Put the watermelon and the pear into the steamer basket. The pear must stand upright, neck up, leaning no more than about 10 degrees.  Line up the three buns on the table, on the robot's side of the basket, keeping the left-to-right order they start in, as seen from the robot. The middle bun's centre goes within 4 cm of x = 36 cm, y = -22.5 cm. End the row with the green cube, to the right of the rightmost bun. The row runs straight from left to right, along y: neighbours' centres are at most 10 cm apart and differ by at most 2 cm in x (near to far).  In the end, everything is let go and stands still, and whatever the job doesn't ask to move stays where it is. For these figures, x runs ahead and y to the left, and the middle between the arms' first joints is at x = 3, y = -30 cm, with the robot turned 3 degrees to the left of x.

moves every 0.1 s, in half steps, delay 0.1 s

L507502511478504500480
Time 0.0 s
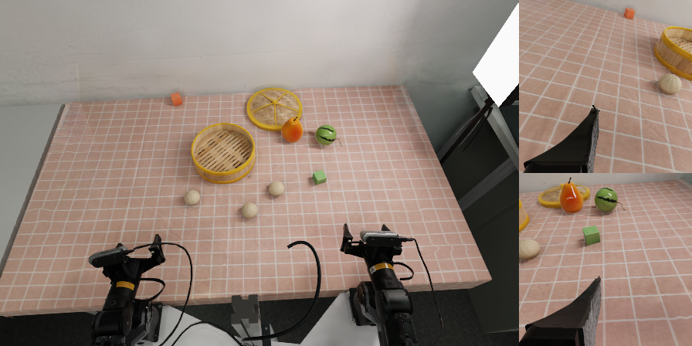C558 R568702332497541591600503501100 L415699322489540591597485519100

L514506521456510500480
L525502540444518501491
L532500553442522503500
L544506570441528505500
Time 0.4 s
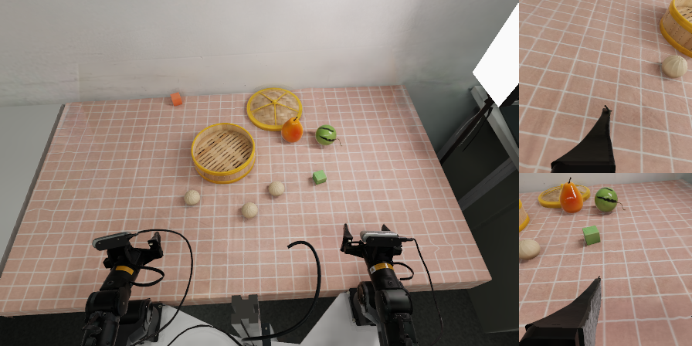C558 R568702332497541591600503501100 L417701326493561579598489517080

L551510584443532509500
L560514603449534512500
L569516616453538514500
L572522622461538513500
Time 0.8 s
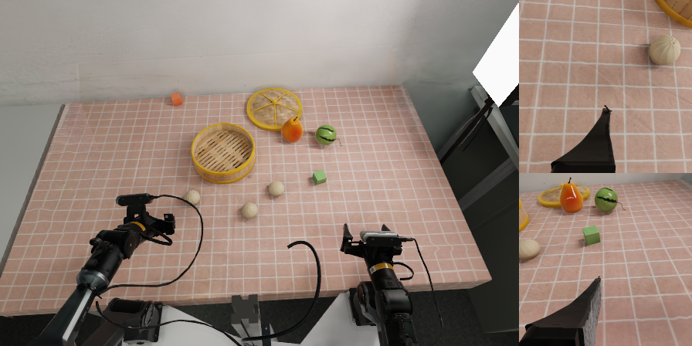C558 R568702332497541591600503501100 L425702341502584555600496502080

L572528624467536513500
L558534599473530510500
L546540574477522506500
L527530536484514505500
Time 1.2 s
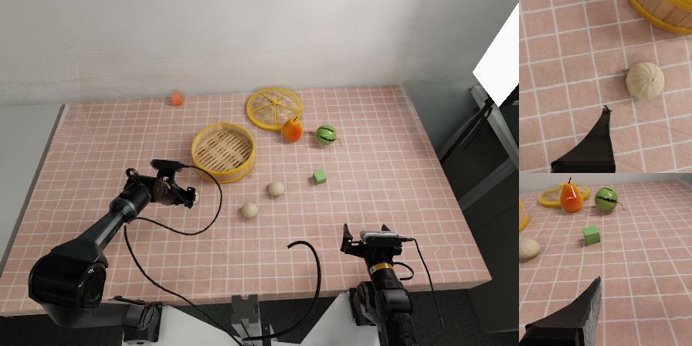C558 R568702332497541591600503501100 L435708361504593537599502484080

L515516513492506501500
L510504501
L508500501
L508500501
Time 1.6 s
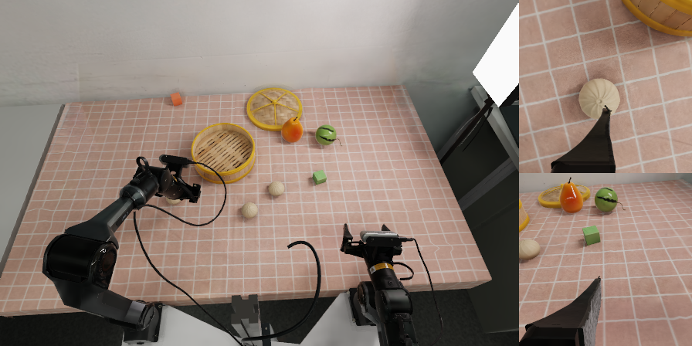C558 R568702332497541591600503501100 L437711364504595532598503480080

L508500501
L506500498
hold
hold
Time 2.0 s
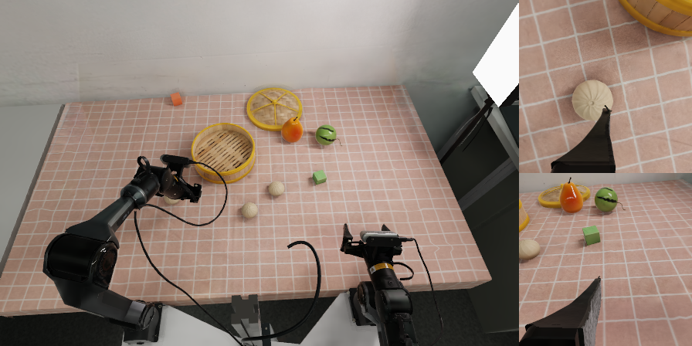C558 R568702332497541591600503501100 L438711365504595532598503480080

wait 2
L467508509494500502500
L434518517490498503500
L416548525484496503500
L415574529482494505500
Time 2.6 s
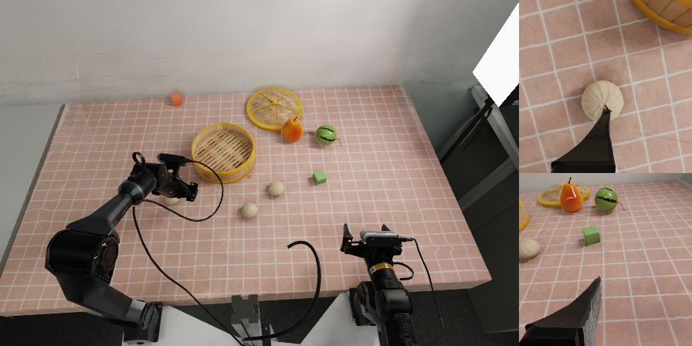C558 R568702332497541591600503501100 L435712366504595529598502479080

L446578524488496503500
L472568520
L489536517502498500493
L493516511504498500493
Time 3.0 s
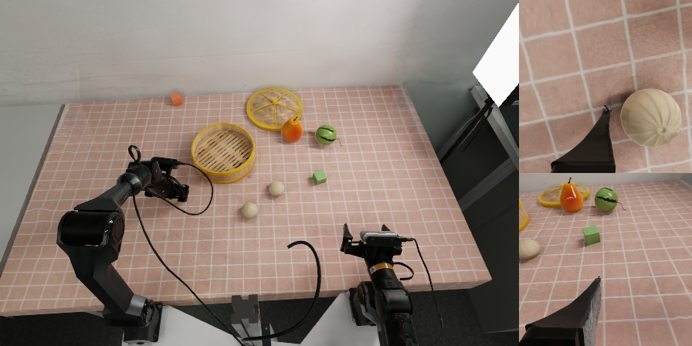C558 R568702332497541591600503501100 L424724369502598520598502482080

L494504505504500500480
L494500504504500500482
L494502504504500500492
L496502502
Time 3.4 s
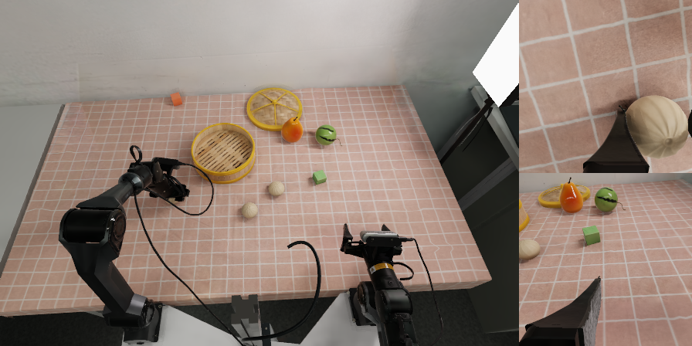C558 R568702332497541591600503501100 L425726370502598521598502481057

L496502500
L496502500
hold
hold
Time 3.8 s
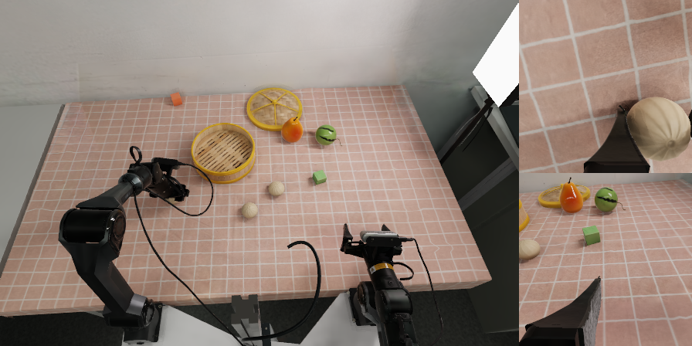C558 R568702332497541591600503501100 L424726370502598522598502481057

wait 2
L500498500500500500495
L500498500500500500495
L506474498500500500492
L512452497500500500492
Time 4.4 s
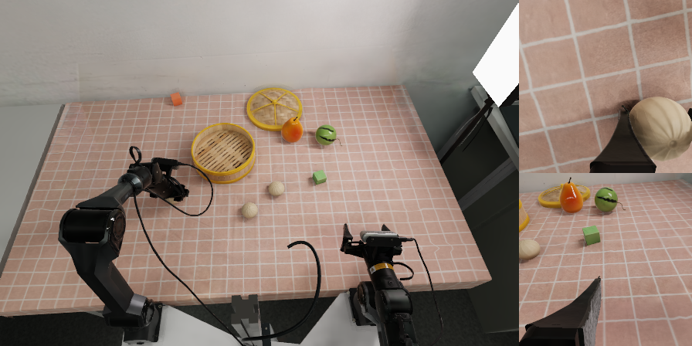C558 R568702332497541591600503501100 L424726370502597522598502481051

L555442490498508500492
L595442486500514500492
L628464480500524500492
L638482479500528502492
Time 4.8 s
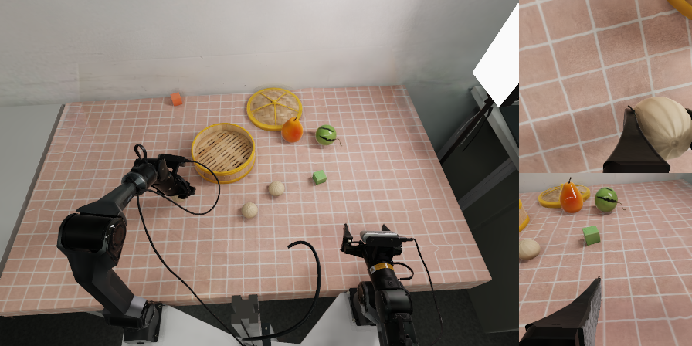C558 R568702332497541591600503501100 L434719369504598522597501476042

L618512483500524502492
L595536486500518502495
L555546494500510502506
L526544500
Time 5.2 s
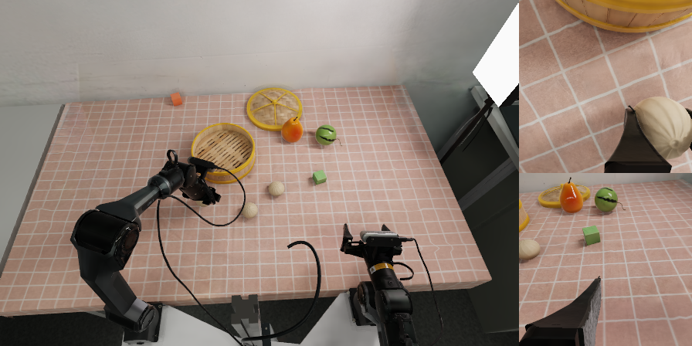C558 R568702332497541591600503501100 L451721366506598520593502464041

L510528503
L504514502
L504504502502500500532
L504500500500500500532
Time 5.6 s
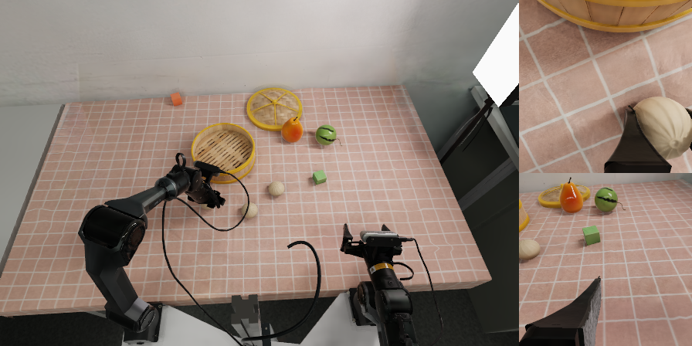C558 R568702332497541591600503501100 L454726365506598521593502463042

L504500500500500502519
hold
hold
hold
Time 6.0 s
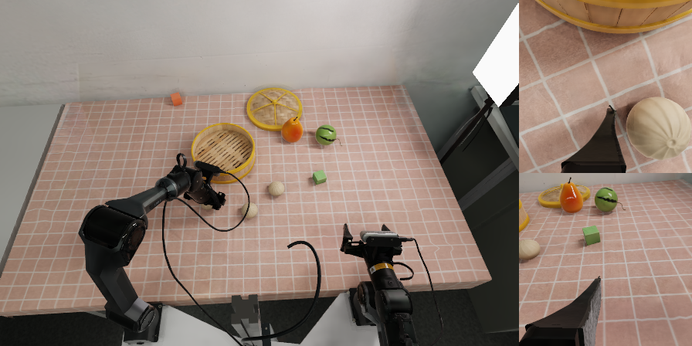C558 R568702332497541591600503501100 L454726366506598521593502463073

hold
hold
hold
hold
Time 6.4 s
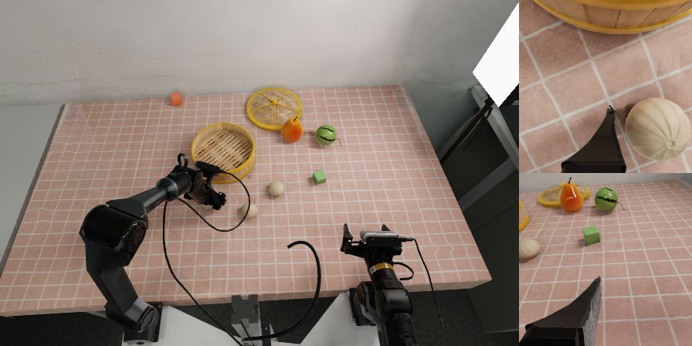C558 R568702332497541591600503501100 L455726366506598521593503463073

hold
hold
L505468492
L509438489500502500500
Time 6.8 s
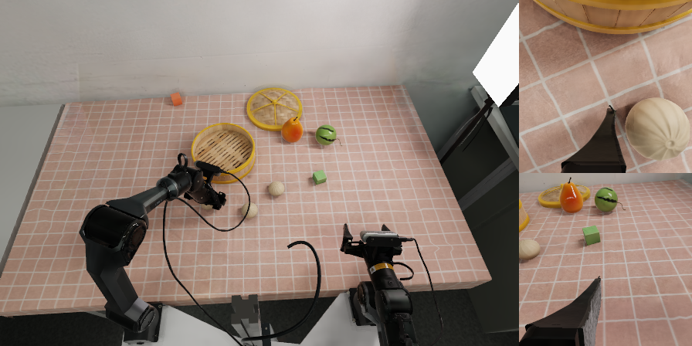C558 R568702332497541591600503501100 L455726366506598521593503463073

L550414474502518498500
L587404461502534498500
L622424450502544498507
L639442447500548500507
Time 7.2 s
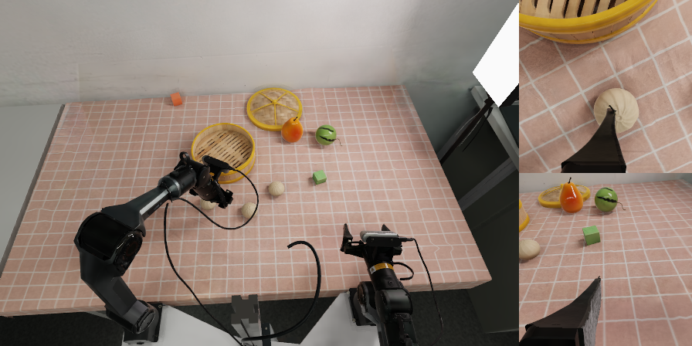C558 R568702332497541591600503501100 L462715362507598520590502456073

L616480459500536500500
L588512475500524500500
L545522488500510500500
L520514498
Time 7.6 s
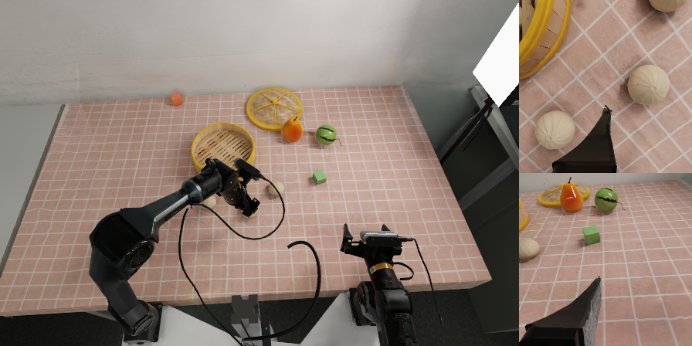C558 R568702332497541591600503501100 L483710355512598517577502436080

L510500505
L505498508
L505498508
L505498508
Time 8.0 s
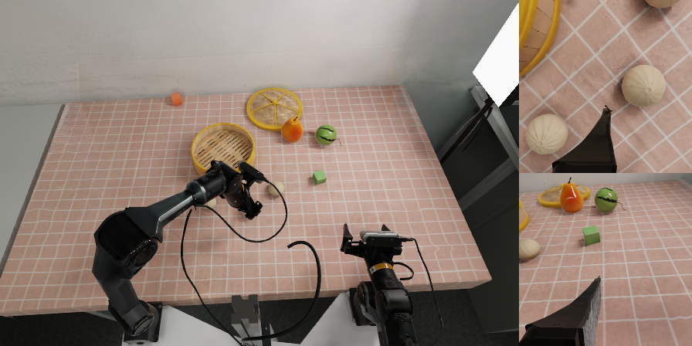C558 R568702332497541591600503501100 L484712354511598517577502436080

L504498506
hold
hold
hold
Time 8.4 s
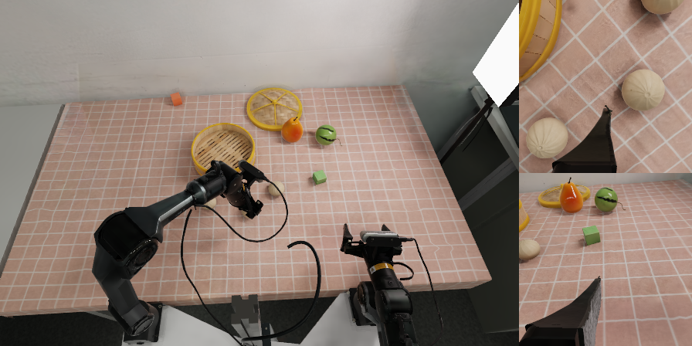C558 R568702332497541591600503501100 L485711355512598518577502436080

hold
L506520504
L511542511
L515566515
L515578513
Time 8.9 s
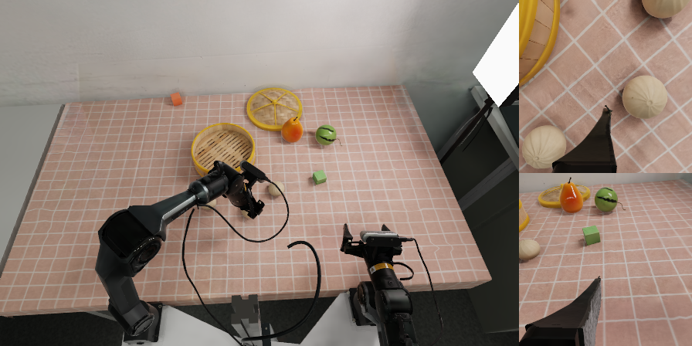C558 R568702332497541591600503501100 L486715357513597519577502436080

L511570509
L506554502
L502530498498500502494
L498516496498500502494
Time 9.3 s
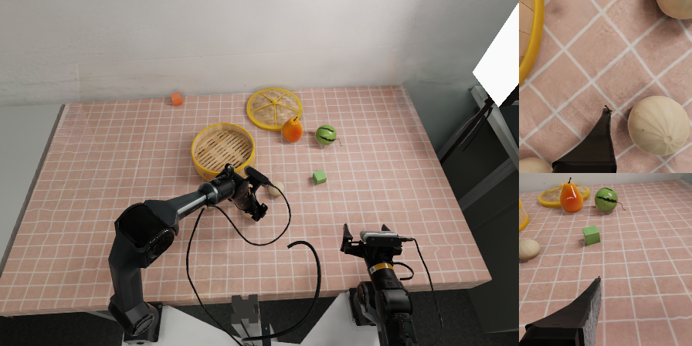C558 R568702332497541591600503501100 L489725359513597519577502436078

L498508494498500502479
L498506494498500502482
L498504494498500502492
L498504494
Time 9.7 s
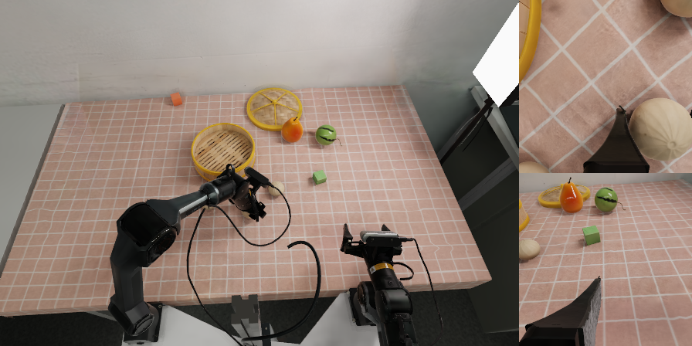C558 R568702332497541591600503501100 L489726359513597519577502436057

L498504496
L498504496
L498502496
L498502496
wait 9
L500498500500500500495
L500498500500500500495
L483476509500502500492
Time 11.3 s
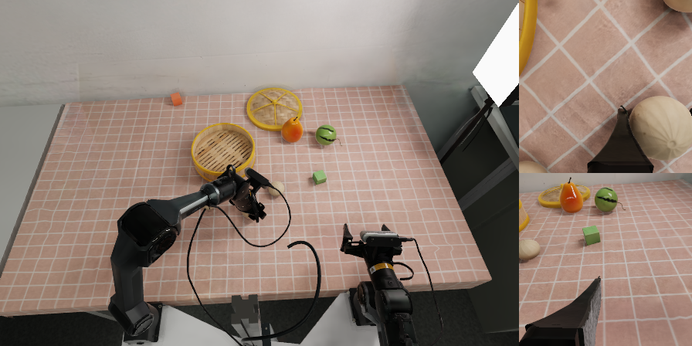C558 R568702332497541591600503501100 L488726359512598518577502436053

L468454518500504500492
L437462537502514498492
L409476559504524496492
L432502551504520494492
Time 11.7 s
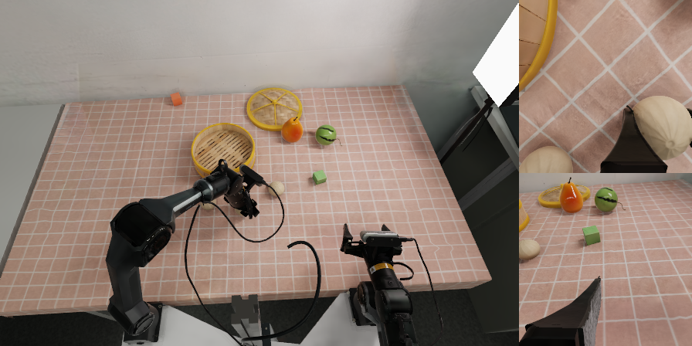C558 R568702332497541591600503501100 L481724361511598515574503432043

L461524531504514494492
L493518515504506494492
L503510512504502494495
L505498512504500496532
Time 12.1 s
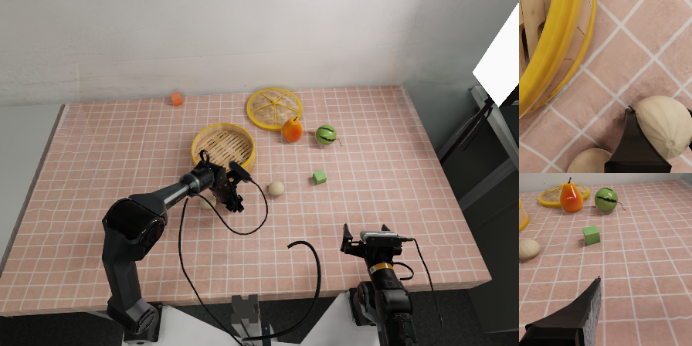C558 R568702332497541591600503501100 L474726365513598514569502427041

L505496512504500496532
L505496512504498496519
L503496512
L503496510
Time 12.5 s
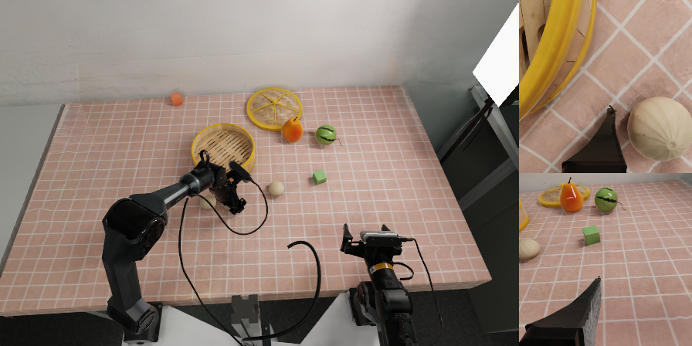C558 R568702332497541591600503501100 L474726365513598515568502427073

L504496506
L502498504
L502498504
hold
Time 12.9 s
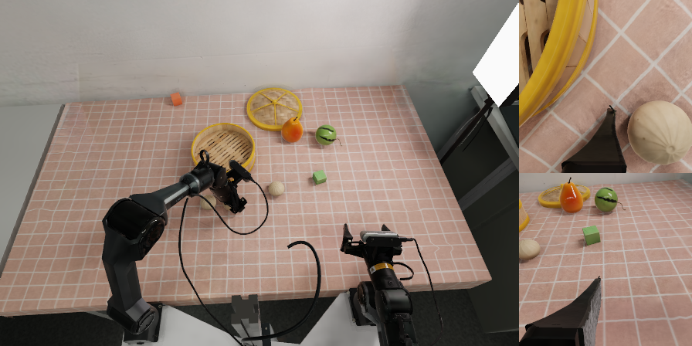C558 R568702332497541591600503501100 L474726365514598516569502427073

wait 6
R499502514476500498500 L493468493
R498502526450498498500 L485436489502498498500
R495492556438496495500 L446412470510480495500
R492484580436494495500 L410404453517462491500
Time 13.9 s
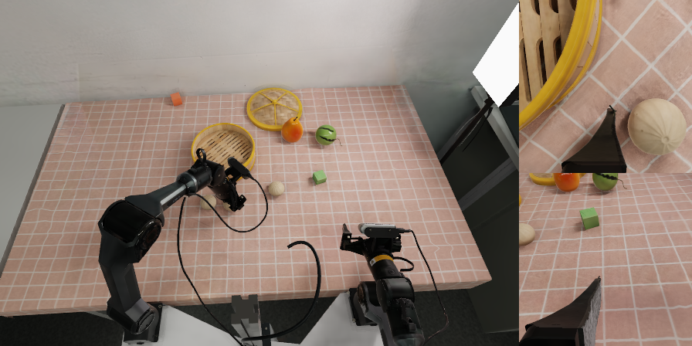C558 R567704332498554584600503501100 L474723366515597518569502428073

R489488615442490493500 L381426438523444490527
R487492641448486494500 L372448439527438488527
R483494657462482497500 L372460441531434486513
R483494661474480498500 L372462443531434484500
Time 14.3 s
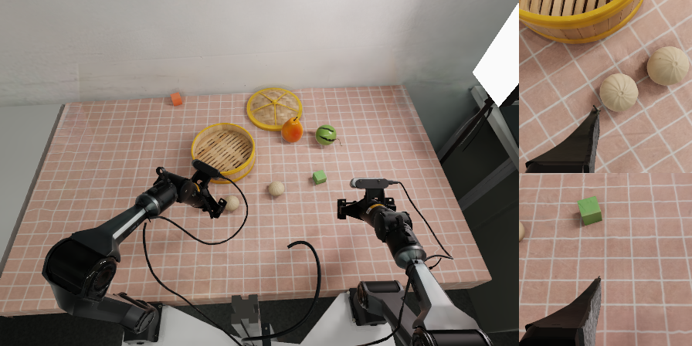C558 R566701349497580560600500505100 L457708357514593533585505448099

R483496659484480501500 L370460441531438486500
R485494659492478501500 L368458439529442486500
R485494659498478500500 L390466447519460491500
R485496661502478500500 L411476457510478495500
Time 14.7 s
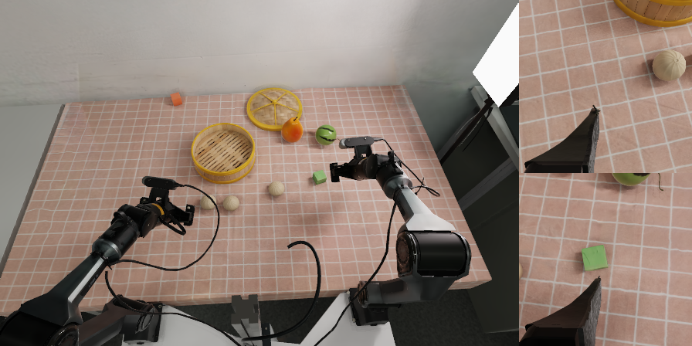C558 R563700377491587548599501517100 L435701347506585553598504483099

R483500661506476500500 L452490470502492498500
R483502659510476503500 L482504478
R483512631508478503500 L497510484
R485520605506480502500 L499510486
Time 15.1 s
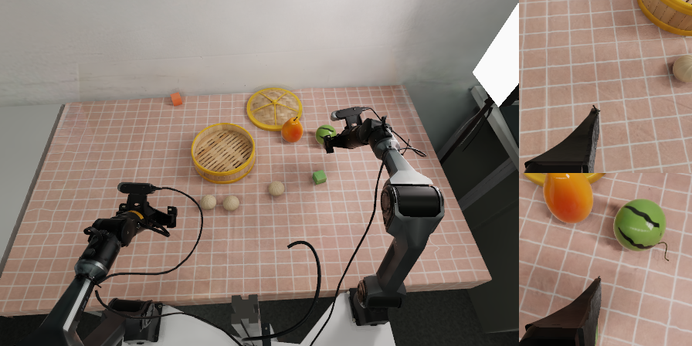C558 R560701408483585549595501531100 L424696343502581558600502493099

R491516557502488500500 L499510488
R496508524500494500500 L499510488
R500500506 L499508490
R500494504 L500504494
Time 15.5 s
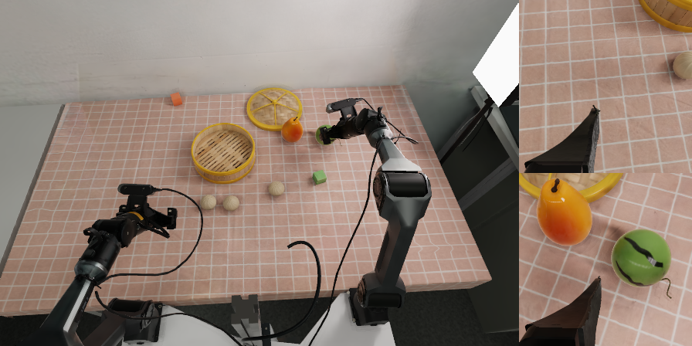C558 R558705418479585549593501537100 L424697342502582557600502493099

R500494502
R500496502
hold
hold
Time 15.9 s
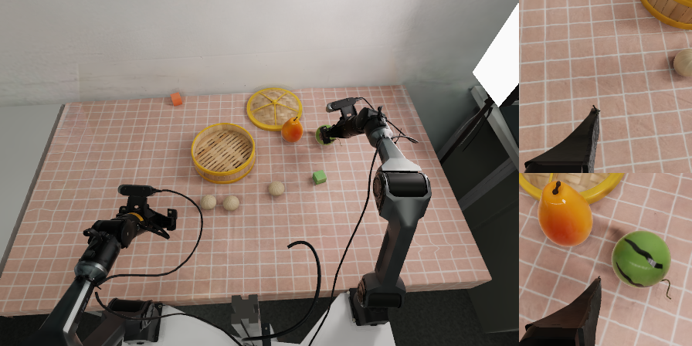C558 R558704418479585549593501537100 L424697342502582557600502493099

hold
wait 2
R493522513
R486544529
R478568544
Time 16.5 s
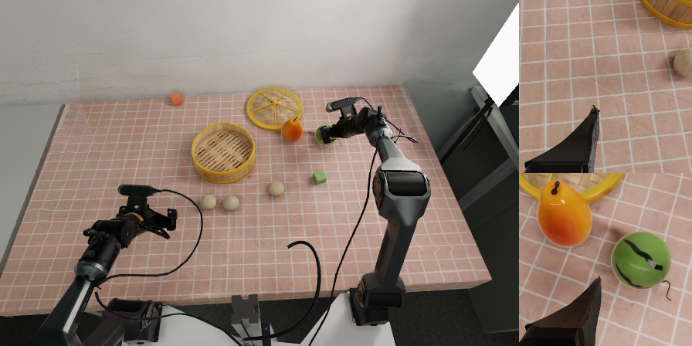C558 R558705419479585549593501537100 L424697342502582557600502493099

R474580554
R474564548
R477546538
R484520523
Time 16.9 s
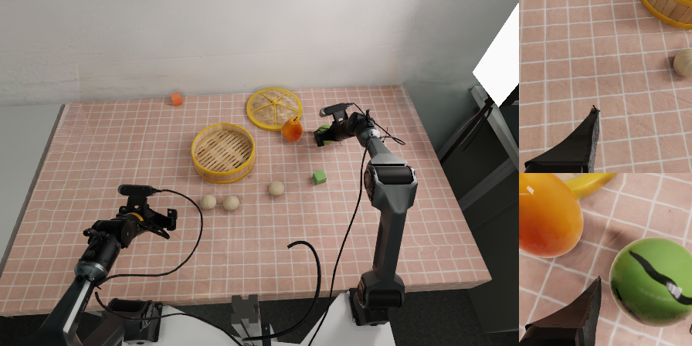C558 R556719426479586547593502538100 L424697342502582557600502493099

R489502513
R491494507506500500479
R493492507506500500479
R494494505504500500490
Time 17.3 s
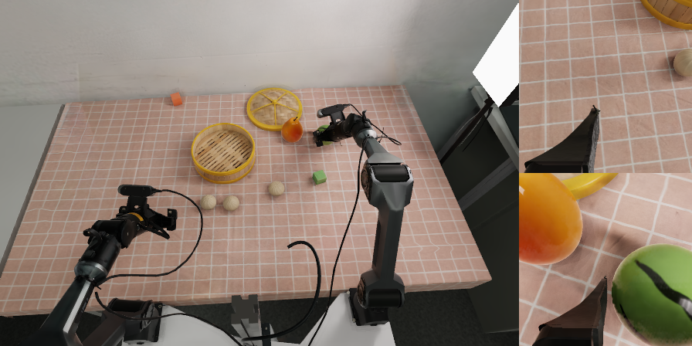C558 R555721427479585548593502538089 L424697342502582557600502493099

R494496502
R496498500
hold
hold
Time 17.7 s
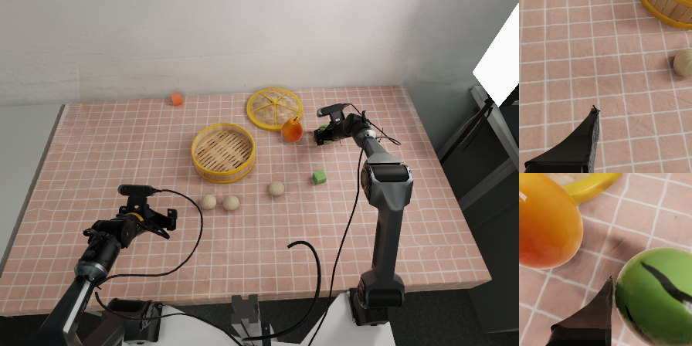C558 R554721428479585549593501537080 L424697342502582557600502493099

hold
hold
R500498498500500500494
R500498500500500500494
R500470500500500500488
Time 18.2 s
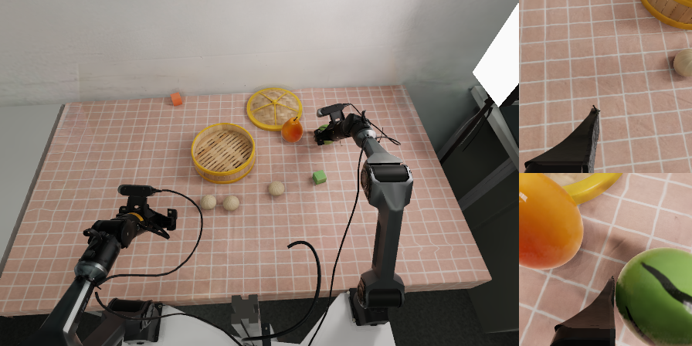C558 R554721428479584549593501537076 L424697342502582557600502493099

R500440500500500500488
R490396499504498502488
R480362500508494503494
R444360495510492505494
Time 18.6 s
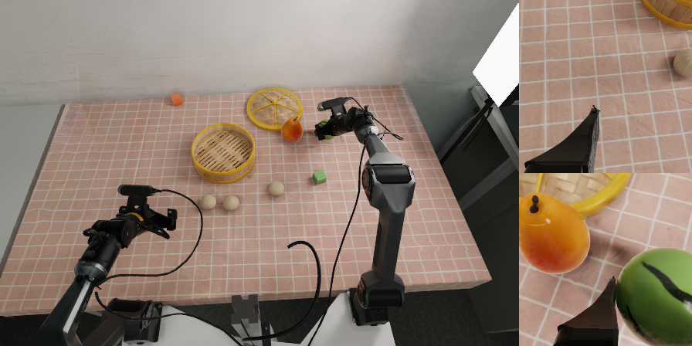C558 R554714428478584549593502537075 L424697342502582557600502493099

R415374489510490505494
R383408484510488505504
R363436483510486505500
R355456482511486507500
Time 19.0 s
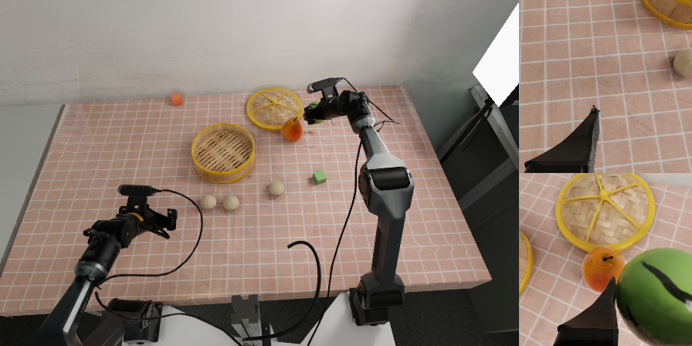C558 R538691428471579554590503543075 L424697342502582557600502493099

R353464484513486507500
R354470490515486507500
R352476494519486508500
R352496494517488507500
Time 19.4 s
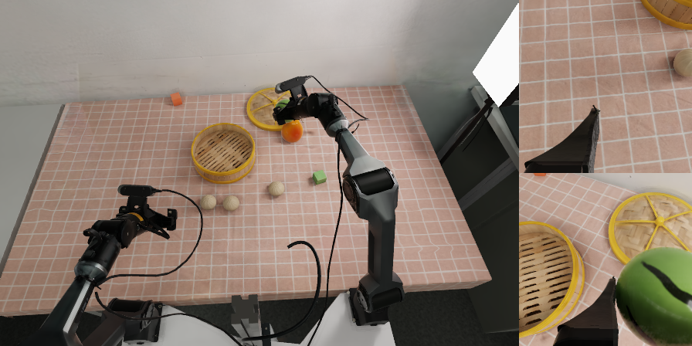C558 R512686424463574556585503552075 L424697342502582557600502493099

R352514494517488507500
R354530494515488507500
R354536496517488509500
R358544496515488509500
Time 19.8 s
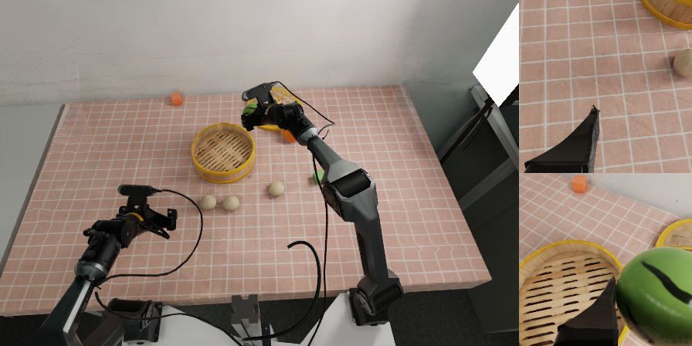C558 R487689422455567559581503559075 L424697342502582557600502493099

R358550494515488507500
R372568496516490505500
R386586497514492505500
R426588500512494505500
